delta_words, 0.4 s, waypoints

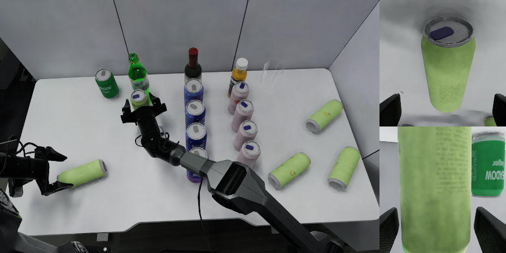R -171 751 489, -32 32 89, -94 -2 -33, 70. L -384 778 248, 46 87 19, -38 0 93, 87. Camera 870, 0 89 46, 100 0 0

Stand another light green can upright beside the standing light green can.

R right 46 up 104 near 83 tipaway 3 ccw 4 tipright 16 open 12 L tipaway 0 open 1
